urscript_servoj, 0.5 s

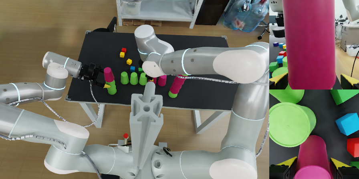R joints 50 -60 -19 103 -28 27 -11, 541 -37 64, -7 -15 -99, 94 -33 -1, 48. L joints 61 -9 -37 136 -17 40 128, 452 241 133, -9 -94 -34, -100 9 1, 84. Camera -90 49 962, 50 3 -86, 6 -100 0
servoj([0.8700, -1.0414, -0.3372, 1.8037, -0.4912, 0.4776, -0.1852]) # right
rq_move(110) # right
servoj([1.0565, -0.1629, -0.6468, 2.3717, -0.2899, 0.6916, 2.2306]) # left
rq_move(3) # left

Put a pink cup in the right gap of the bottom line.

servoj([0.8702, -1.0414, -0.3385, 1.8054, -0.4912, 0.4780, -0.1860]) # right
rq_move(60) # right
rq_move(44) # left
